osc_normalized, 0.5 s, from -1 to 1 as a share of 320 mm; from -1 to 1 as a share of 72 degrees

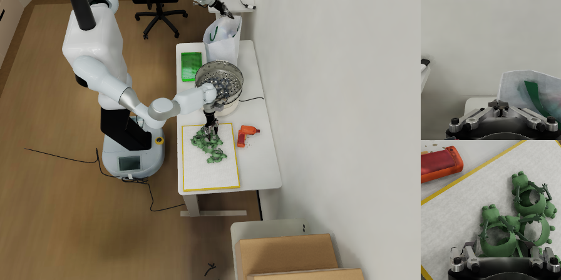R 540 -301 53, 8 -44 -89, -65 -70 29, 68. L 730 433 301, 73 1 -68, -1 -100 -3, 3. Camera 469 -1011 1415, 4 45 -89, 100 -8 0

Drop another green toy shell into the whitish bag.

[0.011, -0.003, 0.017, 0.003, 0.000, 0.000, 0.63, 0.000, 0.000, 0.000, 0.000, 0.000, 0.000, 1.00]
